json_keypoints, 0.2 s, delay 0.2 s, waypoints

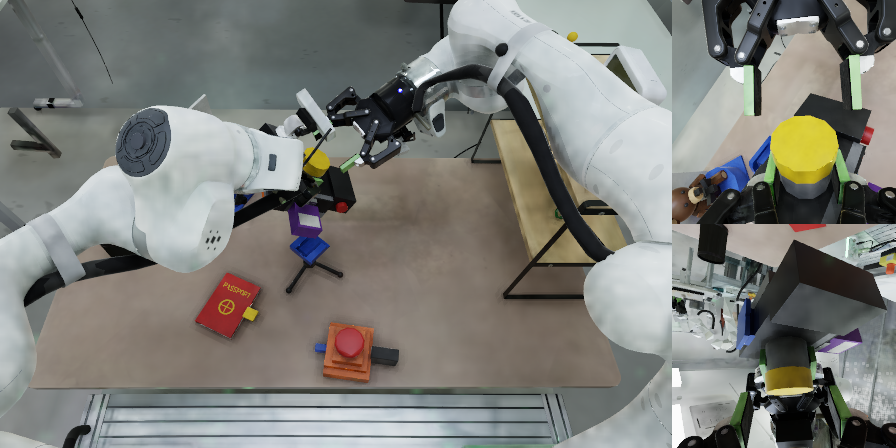R 480 2 344, -53 80 -28, -78 -59 -22, 70. L 458 42 316, 52 -41 -75, -78 -58 -22, 47. Camera -2 3 879, 53 -2 -85, 0 -100 2
{"right": {"points": [544.3, -93.7, 377.4, 515.3, 28.8, 353.5, 445.5, -24.6, 334.0]}, "left": {"points": [396.6, 91.2, 406.0, 432.3, 22.3, 308.6, 484.6, 61.4, 323.0]}}

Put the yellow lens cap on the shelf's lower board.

{"right": {"points": [536.2, -84.6, 373.6, 509.1, 38.5, 351.0, 438.6, -13.6, 330.7]}, "left": {"points": [396.3, 91.5, 405.8, 447.8, 33.8, 313.0, 468.8, 49.8, 318.7]}}
